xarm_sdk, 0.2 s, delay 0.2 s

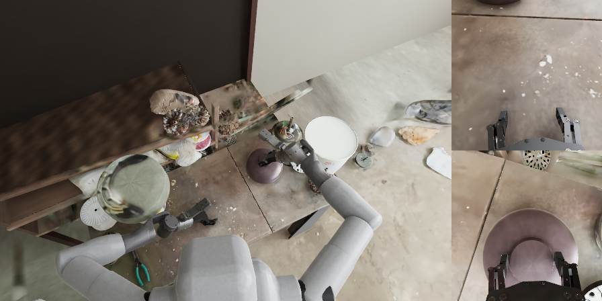R 581 -227 101, 39 32 -86, 65 -76 2, 69. L 359 51 22, 36 -64 -68, -87 -48 0, 72. Camera 16 -21 1210, 49 -2 -87, -7 -100 -2
right.set_servo_cartesian([580.5, -227.1, 100.5, 179.0, -30.3, 41.0])
right.set_gripper_position(812)
left.set_servo_cartesian([359.0, 50.5, 21.8, -179.7, -47.1, -61.3])
left.set_gripper_position(850)

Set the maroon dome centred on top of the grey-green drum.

right.set_servo_cartesian([574.0, -220.6, 101.5, 178.3, -30.4, 41.3])
right.set_gripper_position(534)
left.set_servo_cartesian([359.2, 50.4, 22.1, -179.7, -47.1, -61.3])
left.set_gripper_position(849)
